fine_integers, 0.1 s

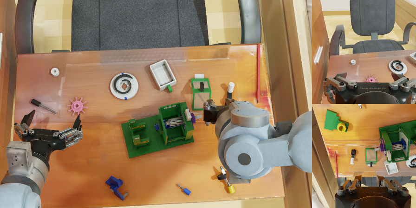R 397 -155 185, 54 0 -84, 2 100 1, 35. L 408 210 131, 79 -13 -60, -15 -99 2, 104. Camera 102 -2 1099, 31 -2 -95, -5 -100 0
39686,-15486,18456,370,25709,79,3478,40828,20952,13070,27299,-1942,13602,10360

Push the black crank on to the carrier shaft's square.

41475,-18578,18138,1733,26020,-442,3486,40827,20952,13070,27299,-1942,13602,10360
